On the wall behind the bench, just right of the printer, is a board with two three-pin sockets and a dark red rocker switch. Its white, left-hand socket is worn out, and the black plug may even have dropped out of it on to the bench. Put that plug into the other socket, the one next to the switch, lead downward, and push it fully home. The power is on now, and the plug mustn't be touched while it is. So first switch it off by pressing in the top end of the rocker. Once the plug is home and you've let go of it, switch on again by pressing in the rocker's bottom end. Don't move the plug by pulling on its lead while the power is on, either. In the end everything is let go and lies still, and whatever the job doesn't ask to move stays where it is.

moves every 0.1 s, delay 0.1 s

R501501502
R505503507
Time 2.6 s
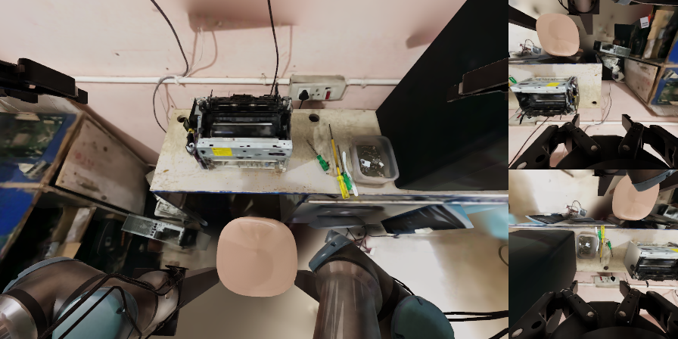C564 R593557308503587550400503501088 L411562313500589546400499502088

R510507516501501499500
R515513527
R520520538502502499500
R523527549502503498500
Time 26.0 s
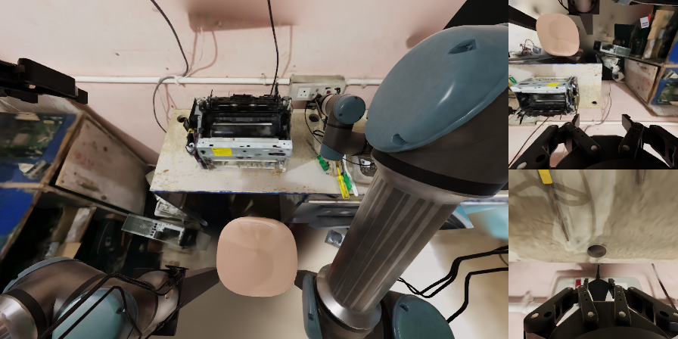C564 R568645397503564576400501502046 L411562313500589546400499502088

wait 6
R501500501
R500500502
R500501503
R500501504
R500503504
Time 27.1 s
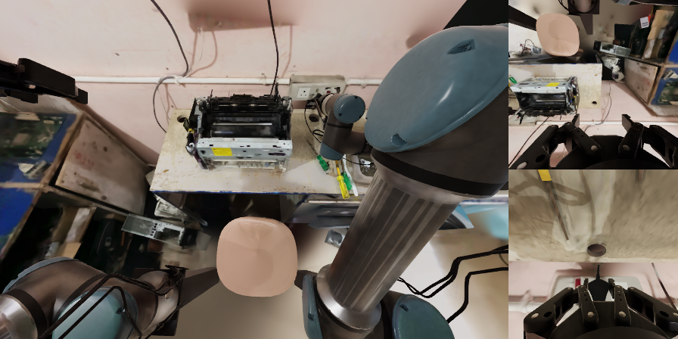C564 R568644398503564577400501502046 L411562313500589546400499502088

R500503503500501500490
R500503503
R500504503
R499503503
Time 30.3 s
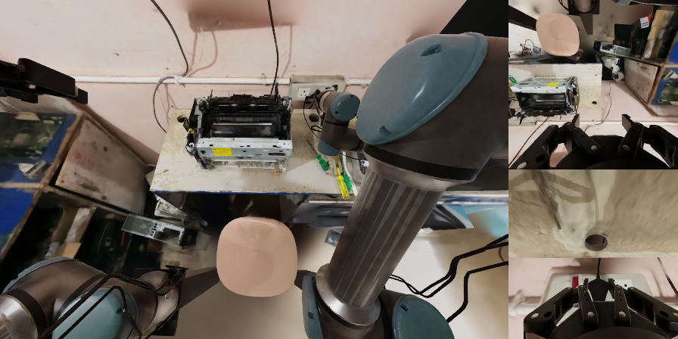C564 R568645405502561579400499503046 L411562313500589546400499502088

R500500502500500500490
R500501501499499496490
R500501501499498493490
R500501501499498492490
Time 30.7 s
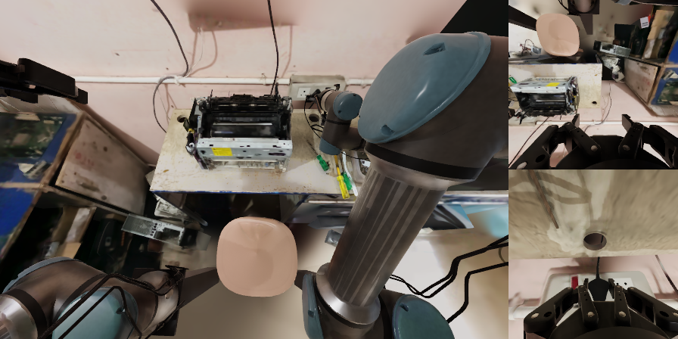C564 R568645406501561579400497503046 L411562313500589546400499502088

R500502502499498494490
R500502502499500499490
R500502502499502504490
R500502502500503508490
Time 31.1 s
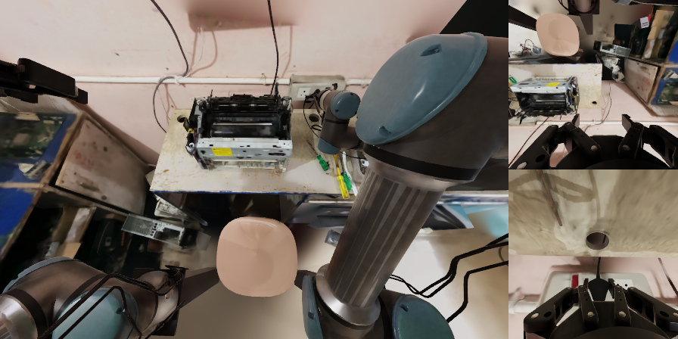C564 R568645406503562579400502502046 L411562313500589546400499502088

R500500500500500500490
R500500500500500500490
hold
hold
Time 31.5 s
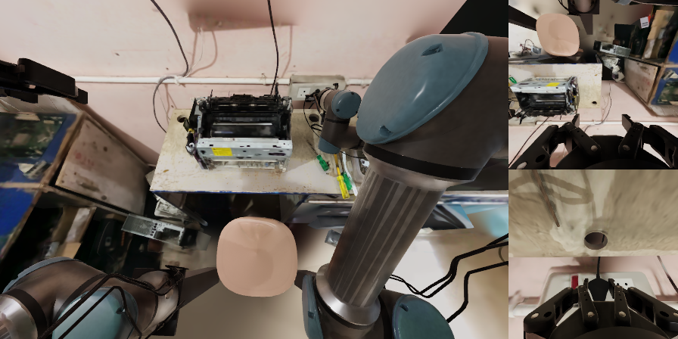C564 R568645406502562579400499503046 L411562313500589546400499502088

hold
R500500499
hold
hold
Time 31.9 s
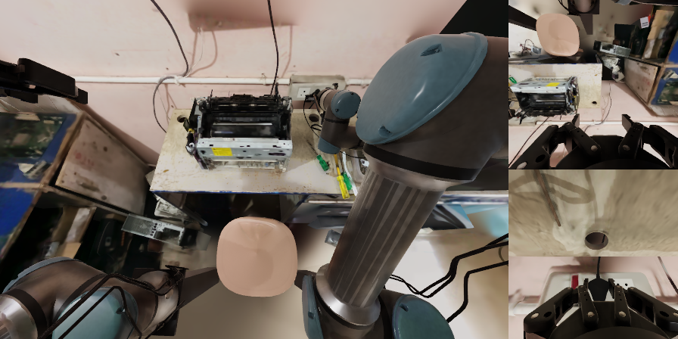C564 R568645406502562579400500503046 L411562313500589546400499502088

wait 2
R500500499500500500514
R500500499500500500511
R500500499500500500511
R500500499500500500511
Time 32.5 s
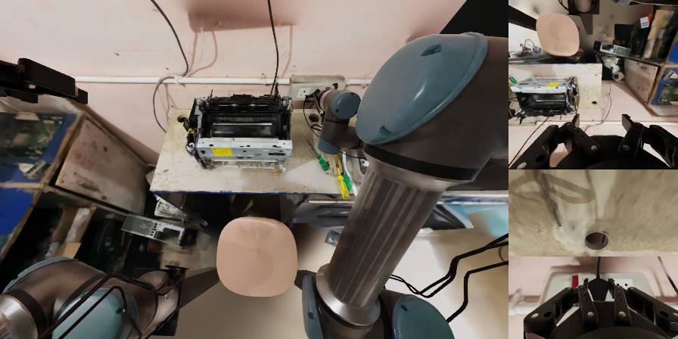C564 R568645406502562579400501503046 L411562313500589546400499502088

R500500500500500500511
hold
hold
hold
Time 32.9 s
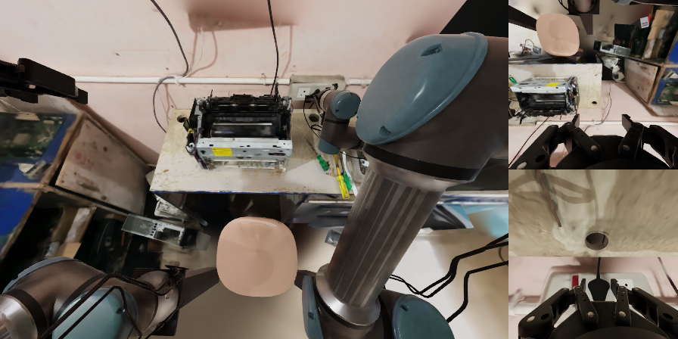C564 R568645406502562579400501503057 L411562313500589546400499502088

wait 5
R499500494
R499500487
R499499481
R500498479
R506500481499500500500
R511503484
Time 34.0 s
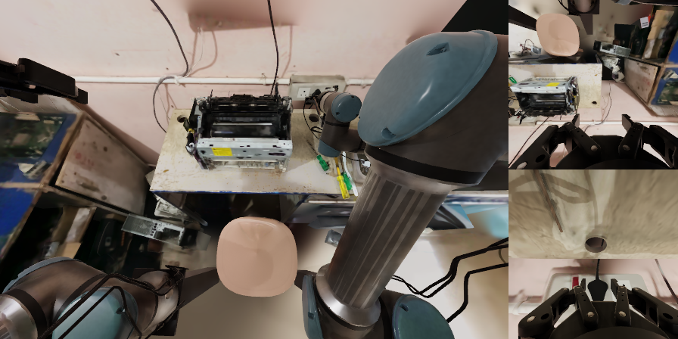C564 R567645403502562579400500503057 L411562313500589546400499502088

R514505487498500500500
R516506489
R516506491497500500500
R515505492
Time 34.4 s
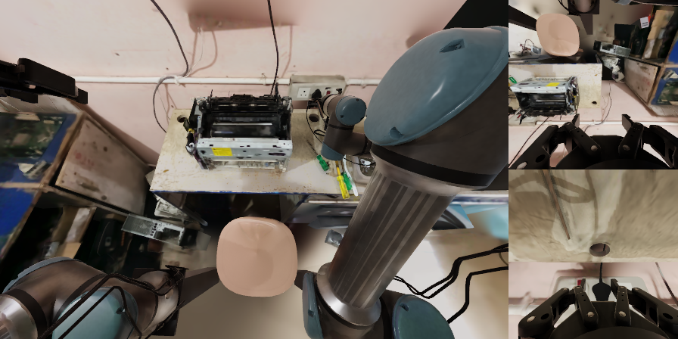C564 R570646399502563578400500503057 L411562313500589546400499502088

R514505495
R513505497
R513505499
R512505500
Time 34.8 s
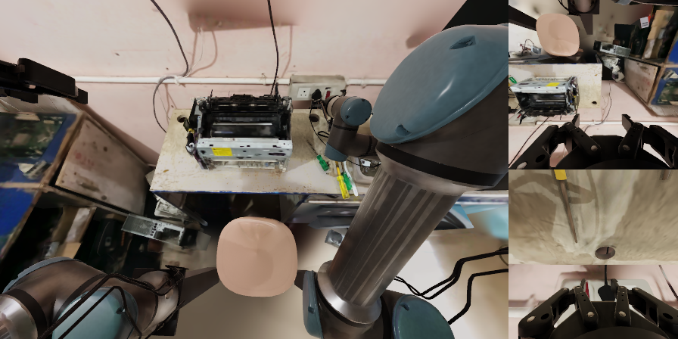C564 R573647398502564577400500503057 L411562313500589546400499502088

R511506501
R510506501
R509505502
R508505502
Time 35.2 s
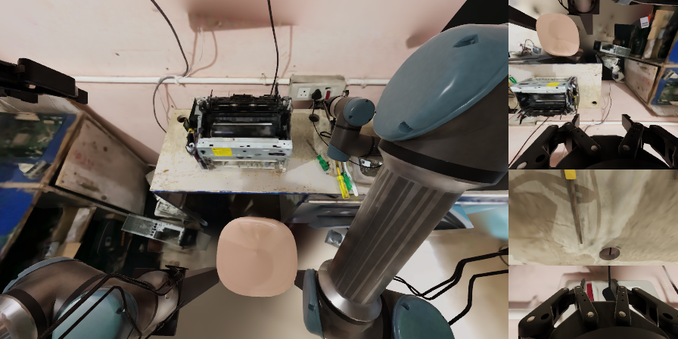C564 R576648398502564577400500503057 L411562313500589546400499502088

R507504501
R507504501
R506504501
R506504501
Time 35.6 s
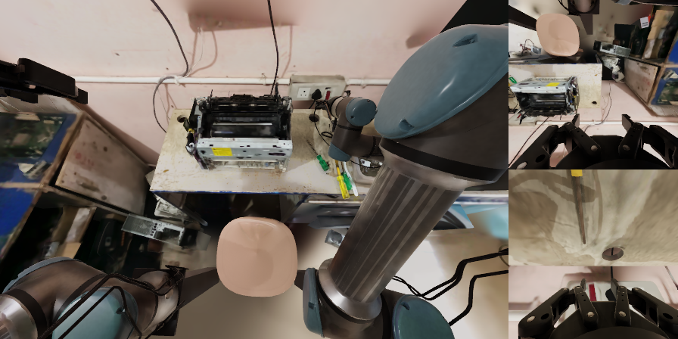C564 R577648398502564577400500503057 L411562313500589546400499502088

R505504501
R505503501
R505503501
R505503500
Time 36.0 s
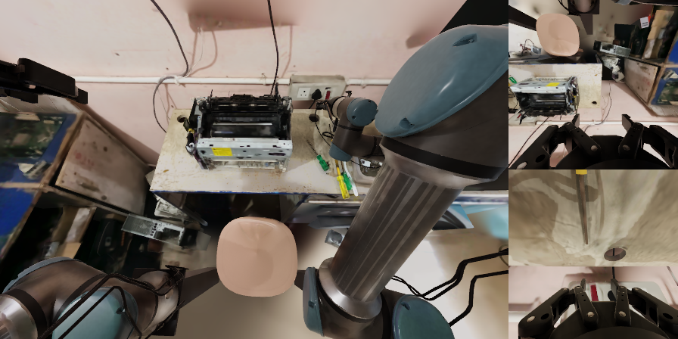C564 R579649399502564577400500503057 L411562313500589546400499502088

R505503500
R505503500
R504503501
R504503501
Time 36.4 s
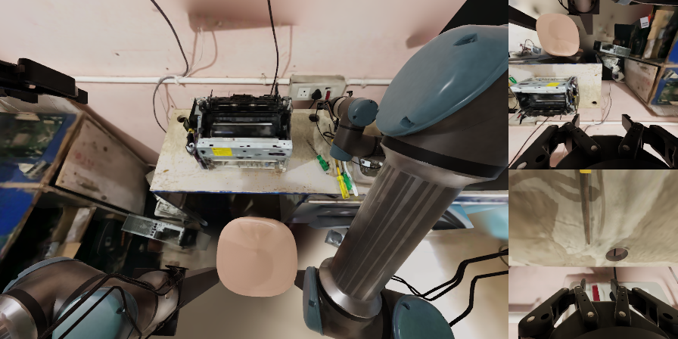C564 R579649399502564577400500503057 L411562313500589546400499502088

R504503501
R504503500
R503503500
R502502500
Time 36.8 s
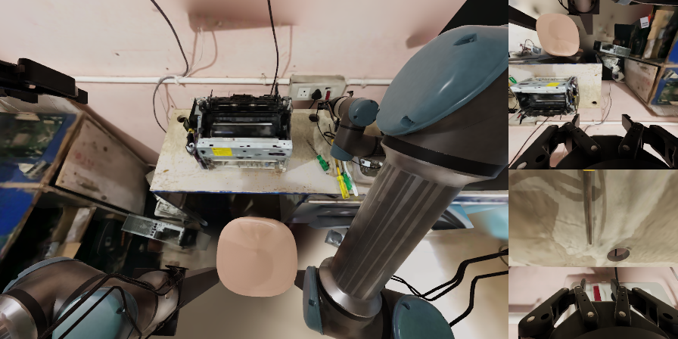C564 R580650399502564577400500503057 L411562313500589546400499502088

R502502500
R501502500
R501502500
R501501501500499500460
R501501502500499500460
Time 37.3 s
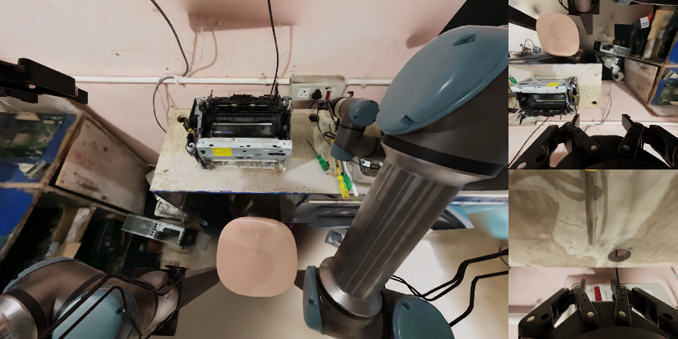C564 R581650399502564577400500503057 L411562313500589546400499502088

R500500503500500500460
R500500503
R500500503500500500460
R500500503500500500468
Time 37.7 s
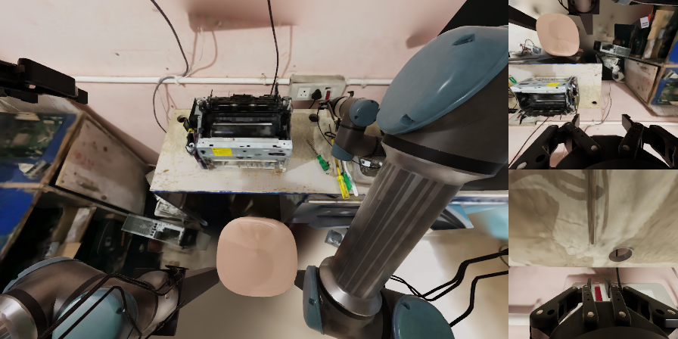C564 R581650400502564577400500502025 L411562313500589546400499502088

R499500504500500500482
R499500504500500500483
R499500504499500500490
R499501504
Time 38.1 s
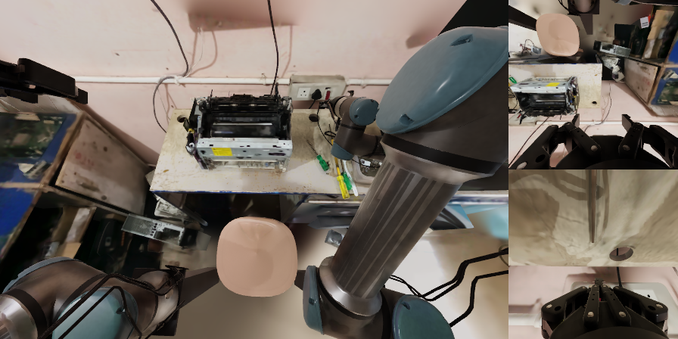C564 R581650401502564577400500502001 L411562313500589546400499502088

R499501504
R499501503
R499500503
R499500503
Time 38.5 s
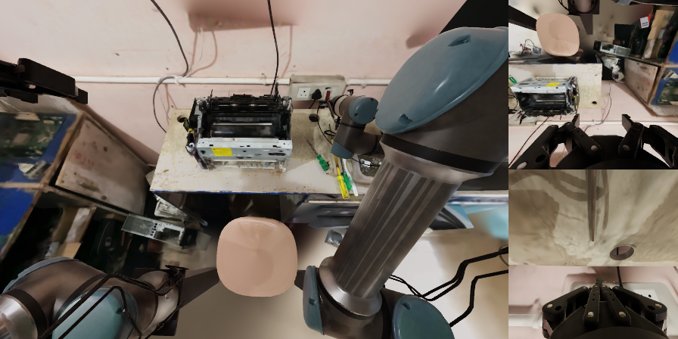C564 R581650402502564576400500502000 L411562313500589546400499502088

R499500504
R499500504
R499500504
R499500504
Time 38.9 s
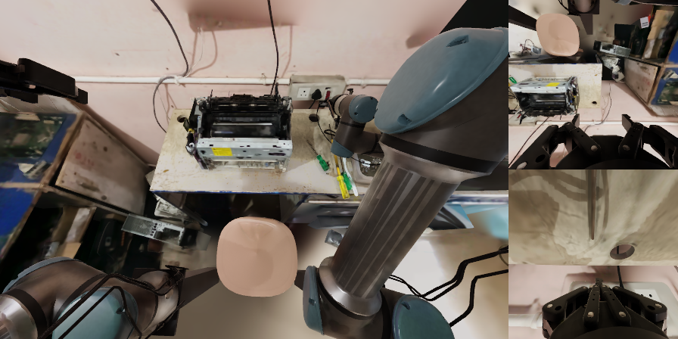C564 R581650403502564576400501502000 L411562313500589546400499502088

R499501504
R499501503
R499501503
R499500502
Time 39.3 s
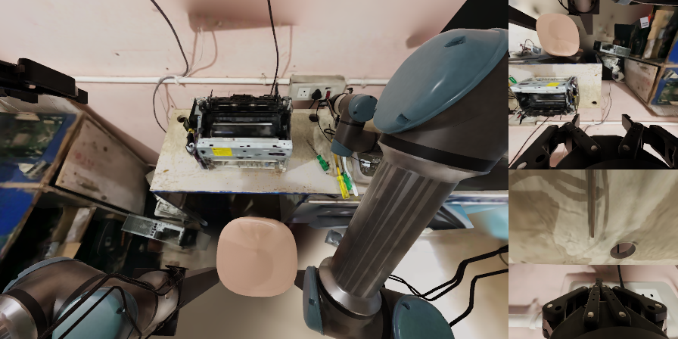C564 R581650404502564576400501502000 L411562313500589546400499502088

hold
hold
R499500501
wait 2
R500500501
hold
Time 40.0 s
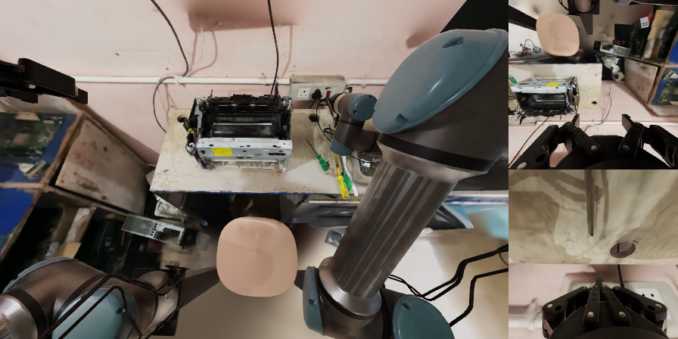C564 R581650404502565576400500502000 L411562313500589546400499502088

R500500501
R500500501
R500500501
R500500501
R500500501
R500500501
R500500501
R500500502
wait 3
R500500501
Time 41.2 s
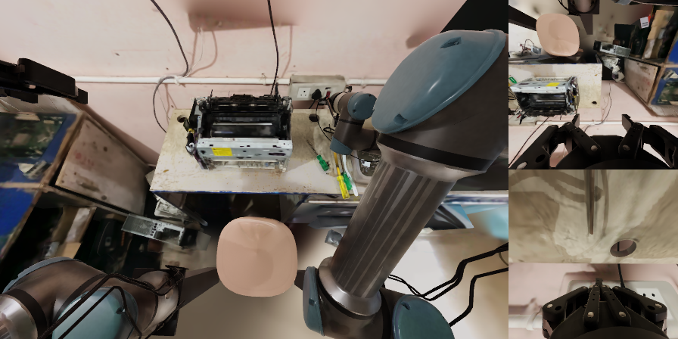C564 R581650405502565576400501502000 L411562313500589546400499502088

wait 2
R500500501
R500500500
hold
R500500499
R500499498
R500499497
R500499497
R500486483
R500473470
R500473472
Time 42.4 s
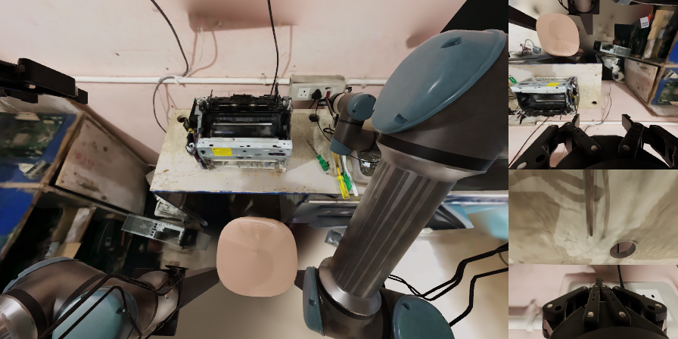C564 R581650404502565576400500502000 L411562313500589546400499502088

R500478477
R500487486
R500493492
R500496496
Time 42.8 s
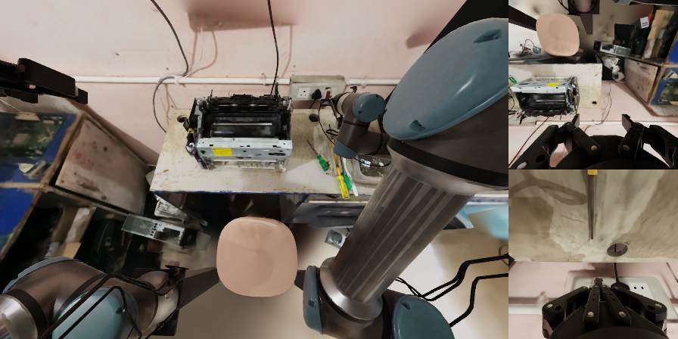C564 R581645398502565576400500502000 L411562313500589546400499502088

R500497498
R500498499
hold
hold
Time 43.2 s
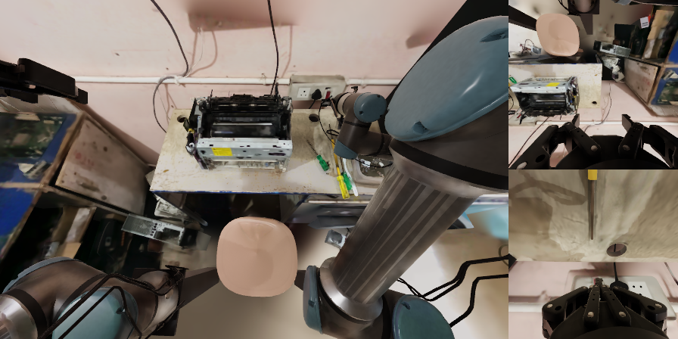C564 R581644397502565576400500502000 L411562313500589546400499502088

hold
R500488491500500500540
R500476482500500500540
R499465474500500500540
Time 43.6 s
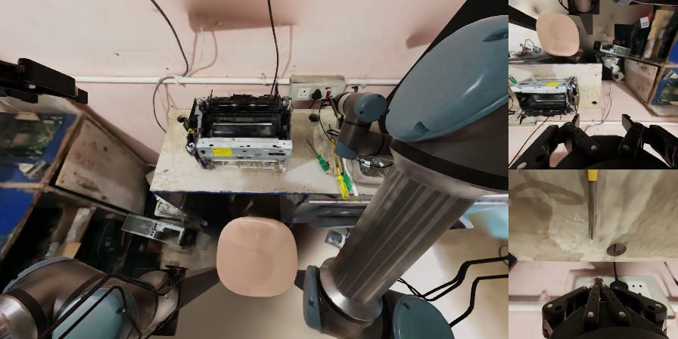C564 R581643397502565576400500502000 L411562313500589546400499502088

R499457468500500500540
R499454465500500501540
R499452463500500501540
R499463472500500501540
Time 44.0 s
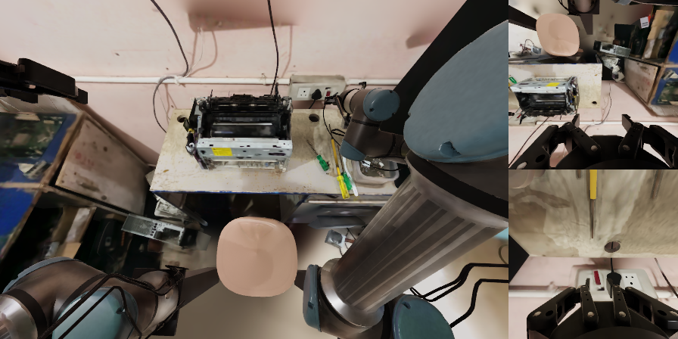C564 R581634390502565576400500502040 L411562313500589546400499502088

R500475480500500500540
R500486489500500500540
R500494494500500500529
R500497498500500500514
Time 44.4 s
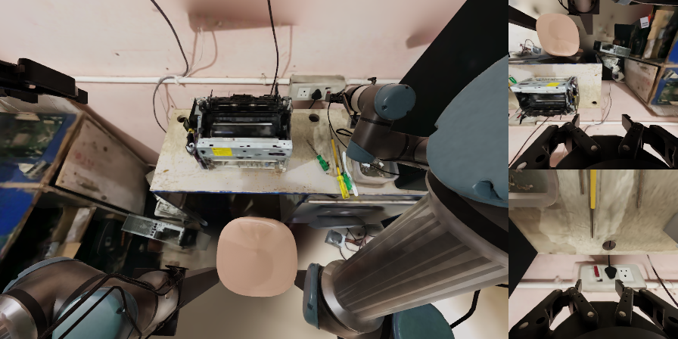C564 R580626384501565576400500502076 L411562313500589546400499502088

R500499499500500500508
hold
hold
hold
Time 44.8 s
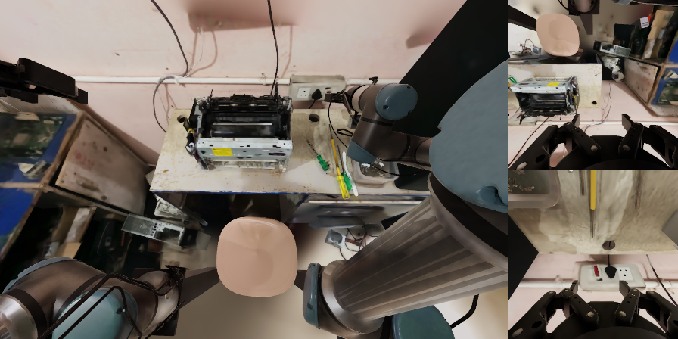C564 R580626384501564576400500502087 L411562313500589546400499502088

hold
hold
hold
hold
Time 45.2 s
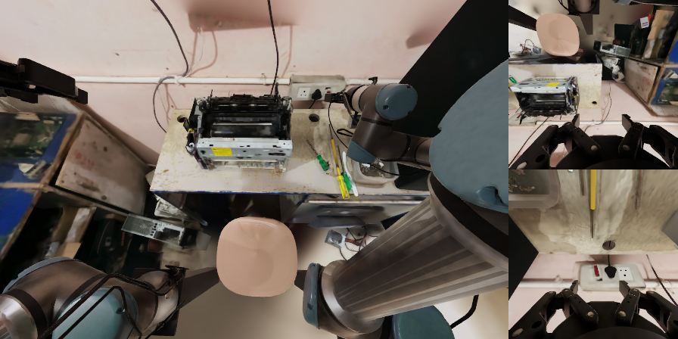C564 R580626384501564576400500502087 L411562313500589546400499502088

hold
hold
hold
hold
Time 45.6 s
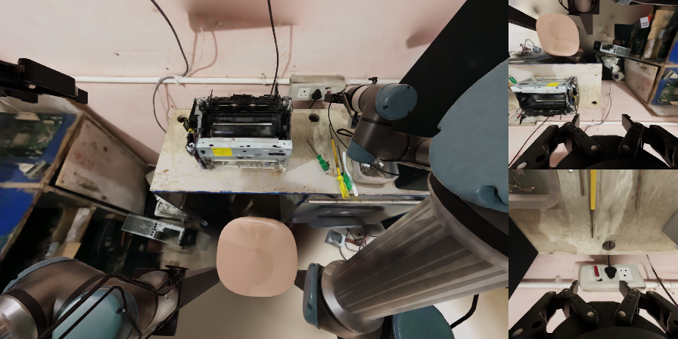C564 R580626384501565576400500502087 L411562313500589546400499502088

hold
hold
hold
hold
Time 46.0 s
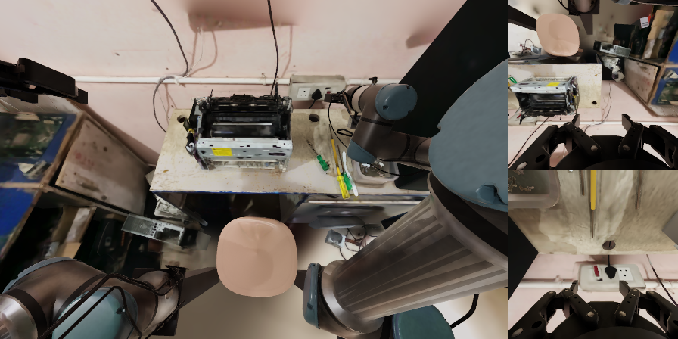C564 R580626384501565576400500502087 L411562313500589546400499502088

done
